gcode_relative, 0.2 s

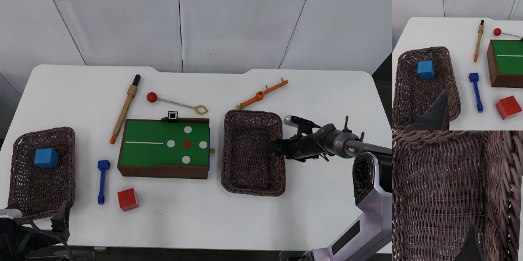R 344 -297 65, 25 28 -93, -11 -94 -31, 56. L 117 304 302, 86 1 -51, 2 -100 1, 99. Camera -20 -15 884, 48 -1 -88, -1 -100 1

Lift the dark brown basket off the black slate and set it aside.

T1 G91 G1 X-1.1 Y0.2 Z-0.2 A0.0 B0.2 C-0.2 S16.3
